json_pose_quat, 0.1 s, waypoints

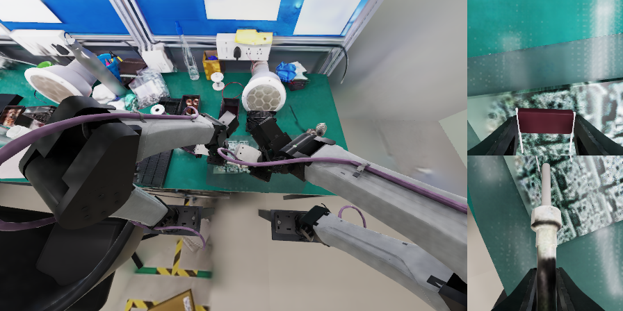R 185 -57 91, 11 30 -95, 95 -32 1, 14. L 238 79 18, -1 1 -100, 99 -13 -1, 43. Camera 52 0 563, 35 3 -94, 4 -100 -2
{"right": {"position": [0.185, -0.057, 0.091], "rotation": [0.092, -0.802, -0.575, -0.134], "gripper": 0.014}, "left": {"position": [0.238, 0.079, 0.018], "rotation": [0.007, -0.753, -0.658, 0.003], "gripper": 0.043}}

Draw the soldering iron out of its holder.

{"right": {"position": [0.184, -0.052, 0.094], "rotation": [0.102, -0.797, -0.578, -0.142], "gripper": 0.000}, "left": {"rotation": [0.007, -0.754, -0.657, 0.006], "gripper": 0.000}}
